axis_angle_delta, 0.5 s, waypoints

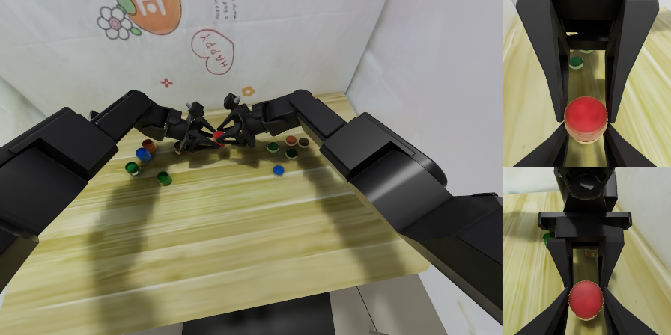R 599 109 104, 1 89 -45, 100 0 1, 34. L 599 125 77, 1 -86 -50, -100 -1 0, 33. Base. Camera 219 24 590, 49 0 -87, 0 -100 0

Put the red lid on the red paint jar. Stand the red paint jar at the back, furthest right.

right position: -0.2 0.4 0.0; rotation: 0.14 -0.13 0.98 0.3; gripper: 2.4
left position: 0.0 0.0 0.1; rotation: -0.98 0.15 -0.14 0.6; gripper: 2.2
